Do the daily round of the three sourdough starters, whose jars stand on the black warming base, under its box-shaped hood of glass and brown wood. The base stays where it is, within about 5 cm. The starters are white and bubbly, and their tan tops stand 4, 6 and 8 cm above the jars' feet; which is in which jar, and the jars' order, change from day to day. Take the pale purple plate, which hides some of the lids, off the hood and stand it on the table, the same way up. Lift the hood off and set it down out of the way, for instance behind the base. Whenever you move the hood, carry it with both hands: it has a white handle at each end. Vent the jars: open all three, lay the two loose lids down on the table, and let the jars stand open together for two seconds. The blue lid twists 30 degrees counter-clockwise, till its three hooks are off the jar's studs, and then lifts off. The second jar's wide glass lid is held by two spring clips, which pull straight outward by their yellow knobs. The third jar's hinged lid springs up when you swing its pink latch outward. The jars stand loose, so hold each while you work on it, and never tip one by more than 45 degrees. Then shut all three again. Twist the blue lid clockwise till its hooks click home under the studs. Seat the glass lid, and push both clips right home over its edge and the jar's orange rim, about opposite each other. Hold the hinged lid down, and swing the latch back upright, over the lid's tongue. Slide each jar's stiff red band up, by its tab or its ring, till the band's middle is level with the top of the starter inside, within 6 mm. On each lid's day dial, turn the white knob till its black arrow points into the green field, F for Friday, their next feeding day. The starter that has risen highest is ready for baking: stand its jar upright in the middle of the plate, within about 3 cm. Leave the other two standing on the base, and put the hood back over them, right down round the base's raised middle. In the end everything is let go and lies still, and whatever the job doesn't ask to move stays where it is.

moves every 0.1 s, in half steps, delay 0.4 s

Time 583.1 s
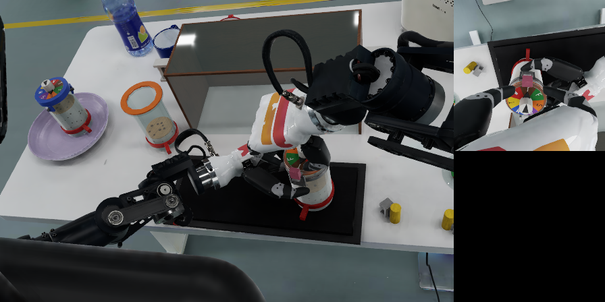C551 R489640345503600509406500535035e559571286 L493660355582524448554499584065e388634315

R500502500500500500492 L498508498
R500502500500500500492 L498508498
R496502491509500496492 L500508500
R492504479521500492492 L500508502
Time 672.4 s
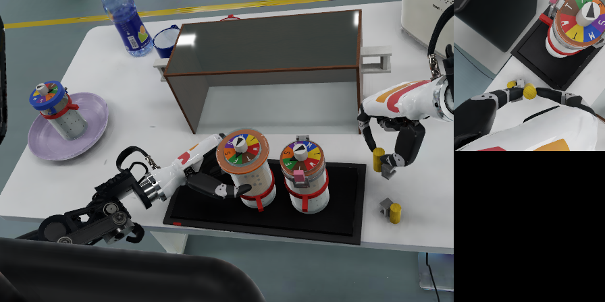C551 R515641352470594485458501591015e562566278 L468659360591522464538497593065e366632310

R398434560504512499491 L490522502497498507490
R387470555502510500491 L490522502497498507490
R383500553502510500491 L492522502497498507490
R386538539502508500491 L490522502497498507490
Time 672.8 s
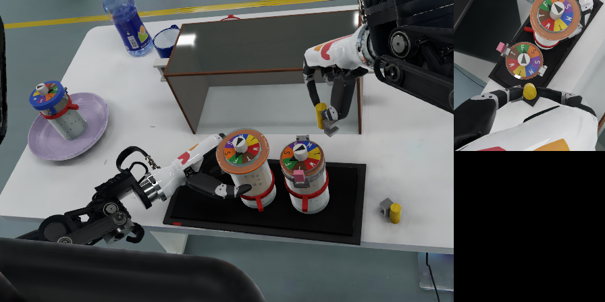C551 R497626364468594488468501595015e554563289 L468659360591522464538497593065e366632310

R392558531502506500491 L490522502497498507490
R412566521498504500491 L492522502497498507490
R428558517 L490522502497498507490
R461548510500502500491 L490522502497498507490
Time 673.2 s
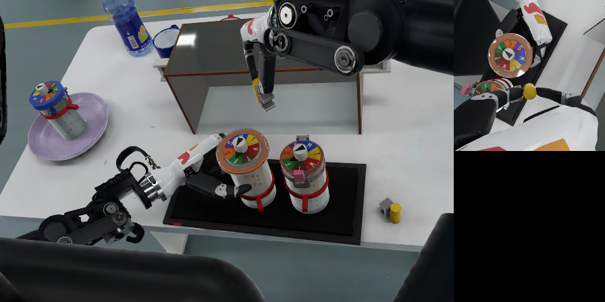C551 R475625375467594493477499597015e540563303 L468659360591522464538497593065e366632310

R484540501 L490522502497498507490
R498522500e487496505 L490522502497498507490
R498506500e490486502 L492522502497498507490
R499494504 L492522502497498507490
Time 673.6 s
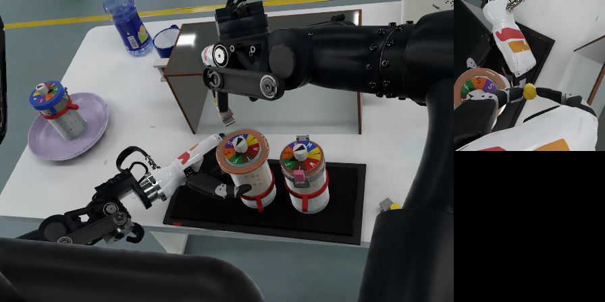C551 R461637378467594493479500598015e528569312 L468659360591522464538497593065e366632310

R498496502 L490522502497498507490
R498496502 L490522502497498507490
R498496502 L490522502497498507490
L490522502497498507490
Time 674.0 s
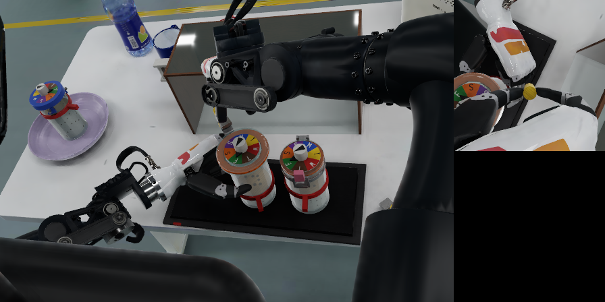C551 R461640378467594493480500598015e526570313 L468659360591522464538497593065e366632310

L492522502497498507490
L492522502497498507490
R503498493 L490522502497498507490
R503496487 L490522502497498507490
R507496486 L490522502497498507490
R507498486e503476493 L490522502497498507490
R509500486e499472494 L491522504497498507490
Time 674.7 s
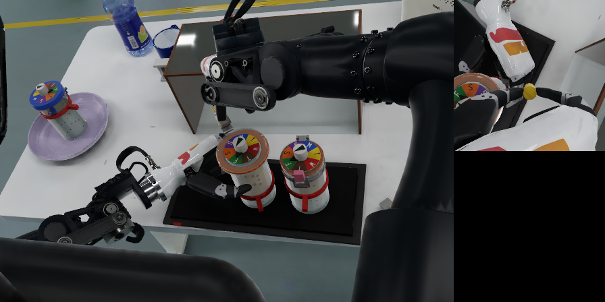C551 R461640378467594493479500598015e526569313 L468660360591522464538497593065e366632310

R511498485 L490522508497498507490
R509498486 L486522511497498507490
R509500484 L485522515497498507490
R508502480e499476494 L483524518497496507490
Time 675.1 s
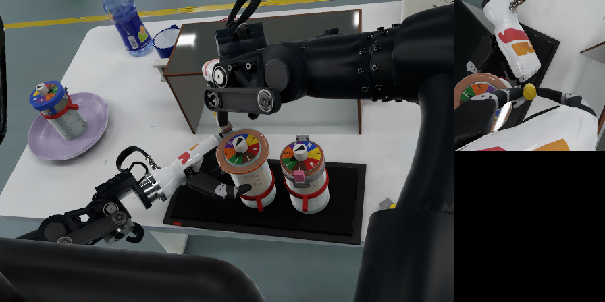C551 R462639375467594493480500598015e528566312 L468660360591522464538497593065e366632310

R508504480e494472493 L482524520497494507490
R505506483 L482524520497494507490
R502502491 L481524516498494509490
R502504491 L481524518498492509490
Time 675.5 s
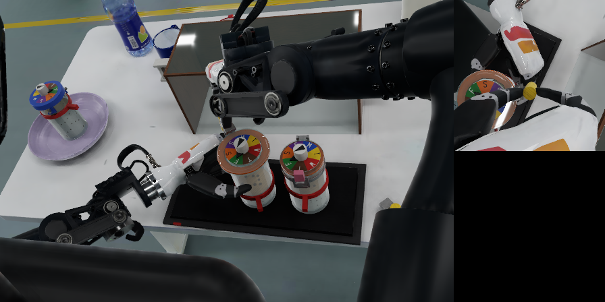C551 R463638373466594495481498598015e529563311 L469659360590522462540497592065e367631310

R499504496 L483524514498492509490
R498504500 L486524509498492509490
R497504503 L487524505498494509490
R495504505e480486502 L488524501497496507490
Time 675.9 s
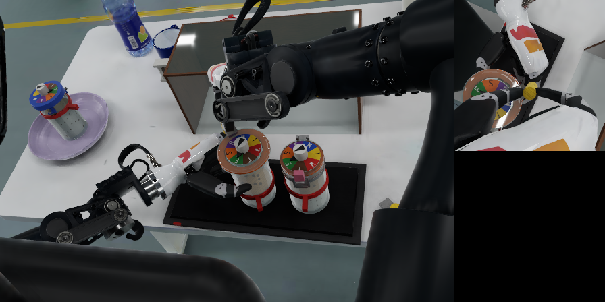C551 R464639372467594495480498598015e528561310 L469659361590522461540497591065e367631311

R497502505e478484503 L489522498497496507490
L491522498497496507490
L491522498497498507490
L491522498497500507490
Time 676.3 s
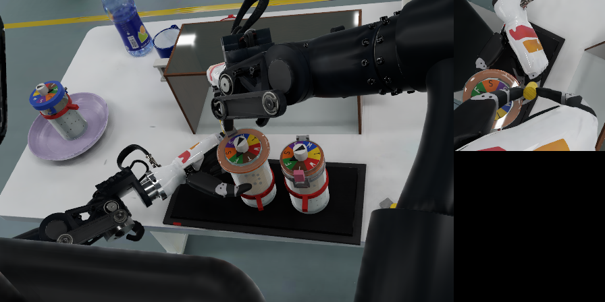C551 R463639373466594493480500598015e527560310 L468660361590522463538497592065e366632310

L491522498497500507490
L491522498497500507490
L491522498497500507490
L491522498497500507490
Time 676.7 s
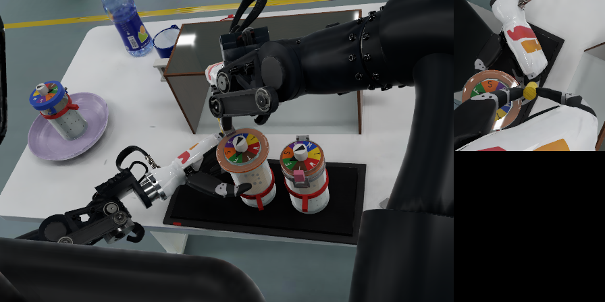C551 R463639373467594494480500598015e525559310 L468660361591523464537497593065e366632310

L491522498497500507490
R500502500500500500522 L491522498497500507490
R500502500500500500522 L491522498497500507490
R500500500498500500511 L491522498497500507490
R498498500500500500505 L491522498497500507490
R498500500500500500505 L491522498497500507490
L491522498497500507490
R504484501 L491522498497500507490
R509470502 L491522498497500507490
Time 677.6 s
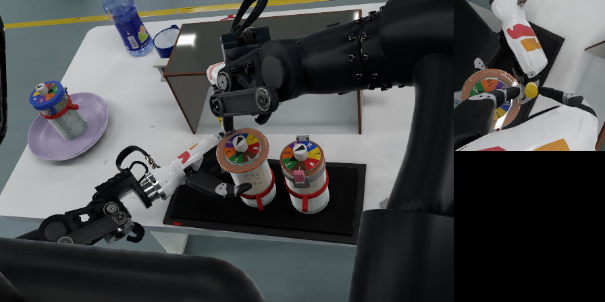C551 R463639373467594493480500598023e525559310 L468660361591523464537497593065e366632310

R511466504 L491522498497500507490
R509470502 L491522498497500507490
R504484501 L491522498497500507490
R502494502 L491522498497500507490
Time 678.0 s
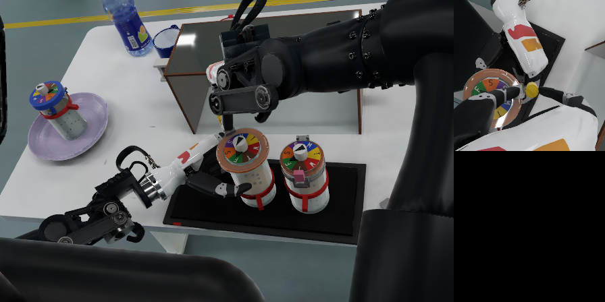C551 R464637373467594493480500598024e525558310 L468660361591523464537497593065e366632310

L491522498497500507490
Re494492499 L491522498497500507490
Re494492499 L491522498497500507490
L491522498497500507490
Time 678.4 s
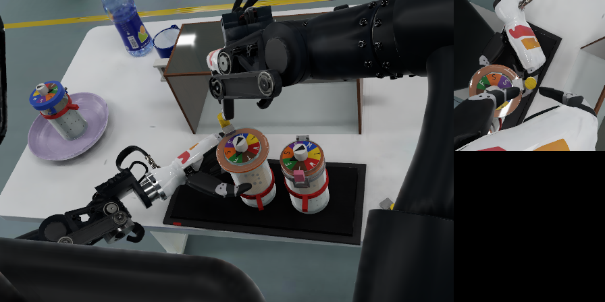C551 R465633373467594493480500598024e526555308 L468660361591523464537497593065e366632310

L491522498497500507490
L491522498497500507490
R518502490502496498500 L491522498497500507490
R538506478503490493500 L491522498497500507490
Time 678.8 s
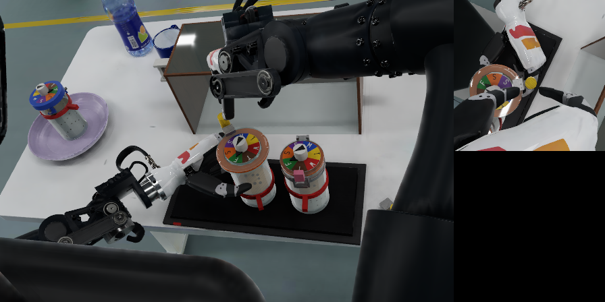C551 R465633373467594493480500598024e527554308 L468660361591523464537497593065e366632310

R570508465506486489500 L491522498497500507490
R588512453507482486500 L491522498497500507490
R601514446505482487500 L491522498497500507490
R604516443503484487500 L491522498497500507490
R607520445504488489500 L491522498497500507490
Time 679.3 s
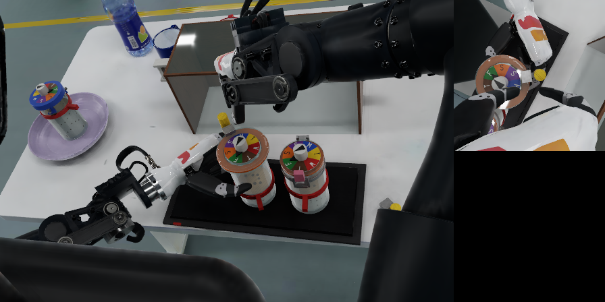C551 R472634369472596493472499596024e532553304 L468660361591523464537497593065e366632310

R604524443504488491500e573512431 L491522498497500507490
R597544447504488489500e565526441 L491522498497500507490
R591566448502490489500 L491522498497500507490
R579580450502486489500 L491522498497500507490
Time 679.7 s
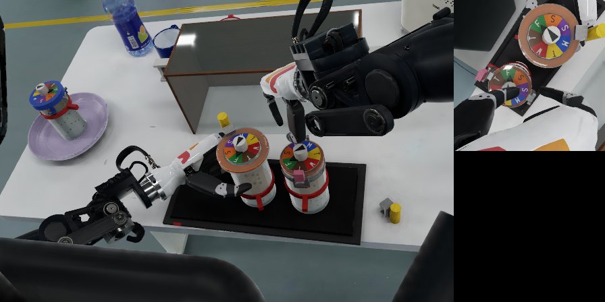C551 R493638358483598494459498591024e544551294 L468660361591523464537497593065e366632310

R576586453504486489500 L491522498497500507490
R563578460502488491500 L491522498497500507490
R554570466500490492500 L491522498497500507490
R540552477501494494500 L491522498497500507490
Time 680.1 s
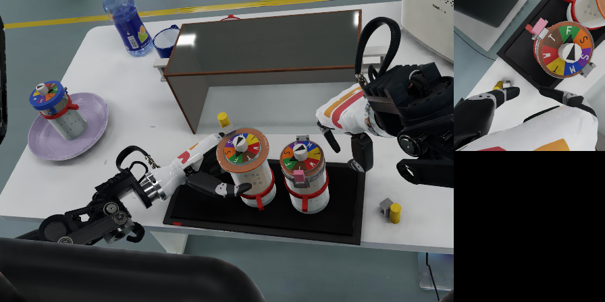C551 R512649348493600498449498586024e555556285 L468660361591523464537497593065e366632310

R529538482499496496500 L491522498497500507490
R514518491 L491522498497500507490
R507506494e507508492 L491522498497500507490
Re507506492 L491522498497500507490
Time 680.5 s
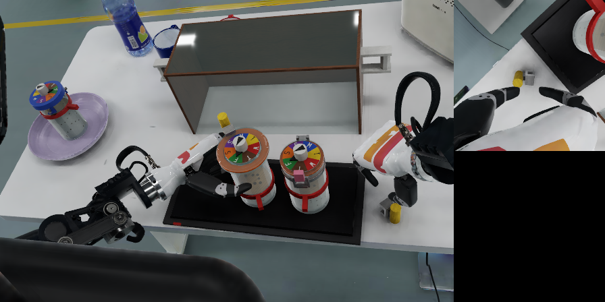C551 R522663341499600500442499581024e558562284 L468660361591523464537497593065e366632310

L491522498497500507490
L491522498497500507490
L491522498497500507490
L491522498497500507490
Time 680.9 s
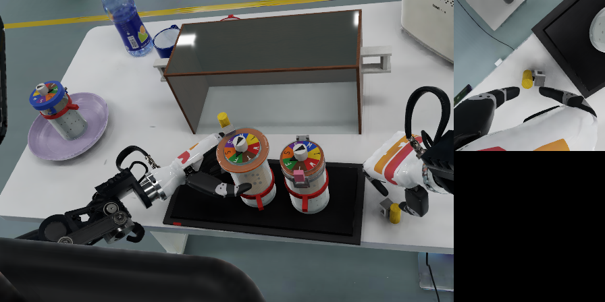C551 R524665340500600500441500581024e559564283 L468660361591523464537497593065e366632310

L491522498497500507490
R503518497 L491522498497500507490
R505536495 L491522498497500507490
R501540496 L491522498497500507490
R500538498 L491522498497500507490
R498522500500500500473 L491522498497500507490
R496506501500500500473 L491522498497500507490
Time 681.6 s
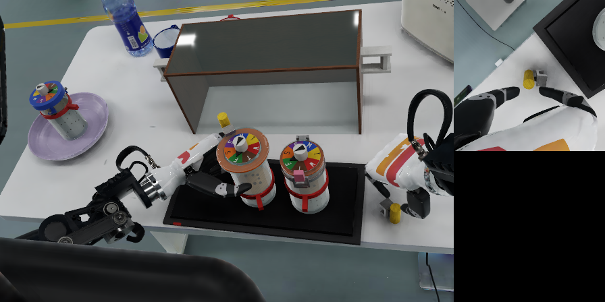C551 R525668340500600500441500581024e559566284 L468660361591523464537497593065e366632310

R497498503502500500491 L491522498497500507490
R496500501502500500491 L491522498497500507490
R496500501500500500491 L491522498497500507490
L491522498497500507490
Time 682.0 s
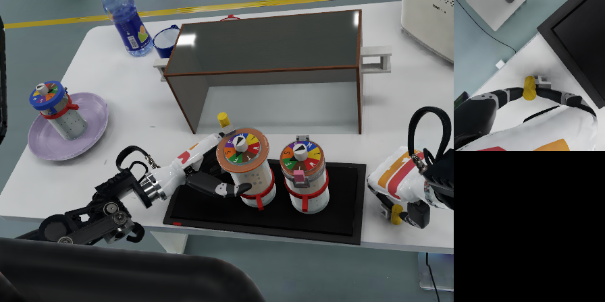C551 R525673339500600499441501581014e559569287 L468660361591523464537497593065e366632310

L491522498497500507490
L491522498497500507490
L491522498497500507490
L491522498497500507490
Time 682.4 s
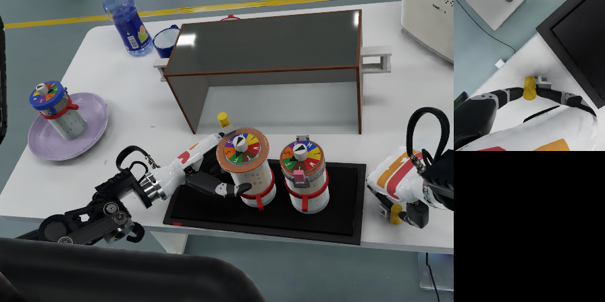C551 R525673340500600500441501581015e559568286 L468660361591523464537497593065e366632310

L491522498497500507490
L491522498497500507490
L491522498497500507490
R498476500 L491522498497500507490
R496452499 L491522498497500507490
R473424500 L491522498497500507490
R453406498 L491522498497500507490
R437394501 L491522498497500507490
R433390504 L491522498497500507490
R426392508e495462475 L491522498497500507490
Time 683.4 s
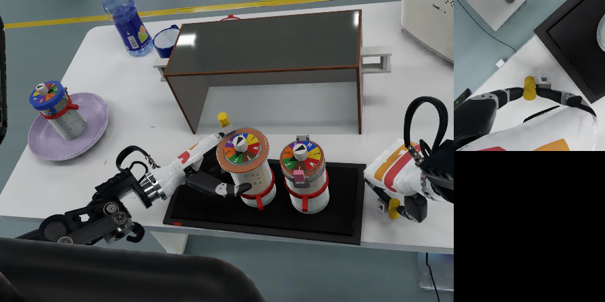C551 R523665339501600499442502581015e559563283 L468660361591523464537497593065e366632310

R423396512e489468488 L491522498497500507490
R415412516504502501491 L491522498497500507490
R408424521504504499491 L491522498497500507490
R408468511502502498491 L491522498497500507490
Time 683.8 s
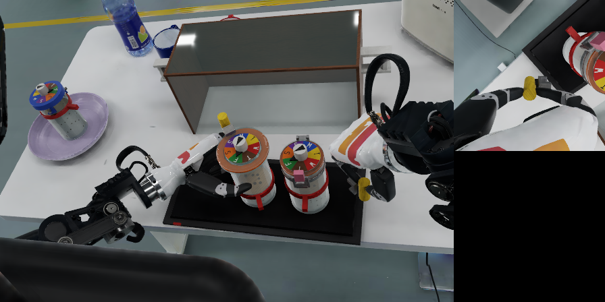C551 R509644339501600498442502581015e556553279 L468660361591523464537497593065e366632310

R411504506502502500491 L491522498497500507490
R423536496498504500491 L491522498497500507490
R435550491 L491522498497500507490
R463548491 L491522498497500507490
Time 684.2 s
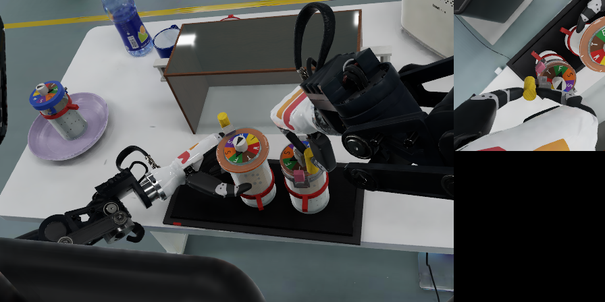C551 R491629343501600500446500584015e550547284 L468660361591523464537497593065e366632310

R485540495 L491522498497500507490
R498522500e478496513 L491522498497500507490
R500508498e482488504 L491522498497500507490
L491522498497500507490
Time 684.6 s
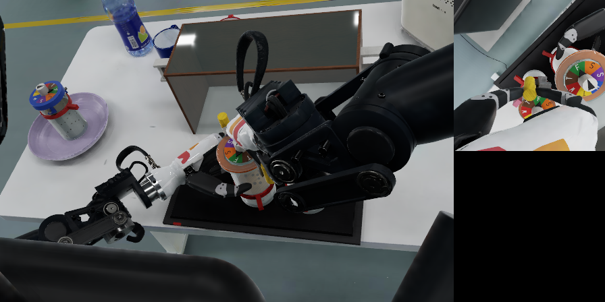C551 R479637342500600500447500585015e540548296 L468660361591523464537497593065e366632310

L491522498497500507490
L491522498497500507490
L491522498497500507490
L491522498497500507490
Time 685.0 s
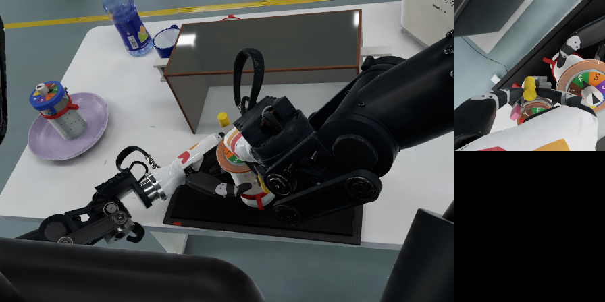C551 R478640342500600500447501585015e537548299 L468660361591523464537497593065e366632310

L491522498497500507490
R497500507 L491522498497500507490
R495500513 L491522498497500507490
R493500516 L493522497497500507490
R493500514e469482507 L493522495497500507490
R493502514e464478506 L494522493497500507490
R494498518 L496522491497498507490
R493498514 L496522489495498505490
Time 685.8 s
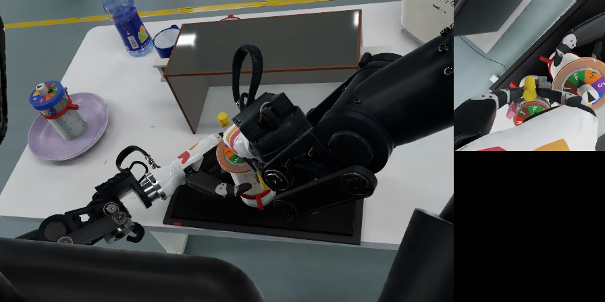C551 R478640344500600500447500585015e535547299 L468660361591523464537497593065e366632310

R495498513 L496522489495500505490
R494498511e476486503 L498522488495502505490
R495498507e478486501 L498522488497502505490
R497496507 L498522488497502505490
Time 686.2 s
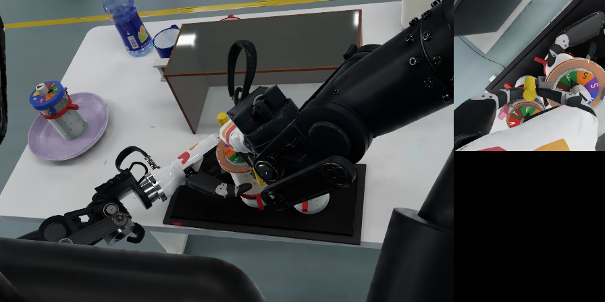C551 R476640346501600499447501585015e530545300 L468660361591523466536497593065e366632310

R500496502 L494522493497502507490
R502496500 L493522497497502507490
R503496495 L492522500497502505490
R503498497e485486495 L490522500497500505490
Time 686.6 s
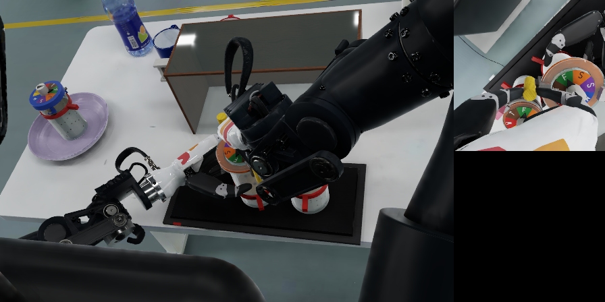C551 R476640347501600498447502585015e528544301 L468660361591523466536497593065e366632309

Re483486497 L490522502495500507490
L490522502495498507490
L490522502497498507490
L490522502497498507490
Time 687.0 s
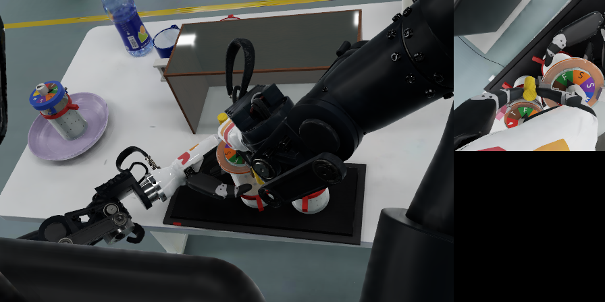C551 R476640346500600499447501585015e528543300 L468660361591522464537497593065e366632310

L490522502497498507490
L490522502497498507490
L490522502497498507490
L490522502497498507490
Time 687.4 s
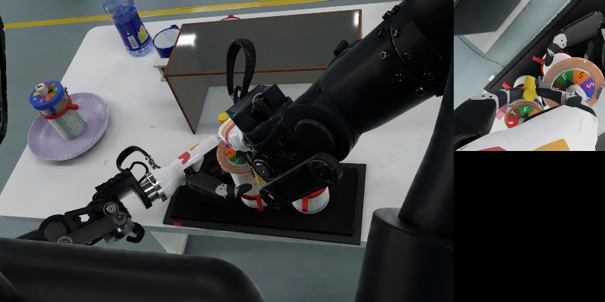C551 R476640346500600499447501585015e526542300 L469660361591522464538498593065e366632310

R500498500502502500522 L492520502497498505490
R500498500502502500522 L492516502
R498498502500500500512 L494514501
R498502498498500500506 L494512501499500504490
R500480500e486476484 L496510501500500502514
R502458500e491464469 L497506503500500502512
R524458517502508510500 L498504502500500502531
R544470534500516520500 L500500502500500500526
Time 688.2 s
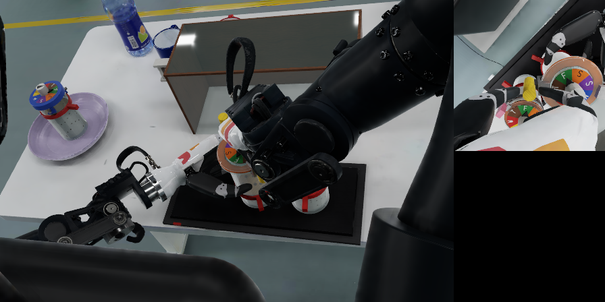C551 R476640347500600500448500585024e526541299 L469660361591522464537498593065e366632310

R573478556498528531500 L478492511500500500513
R592480568497534542500 L455486520
R608486573495540546509 L427476540503492503500
R610494575495540546509 L412470549502486510500
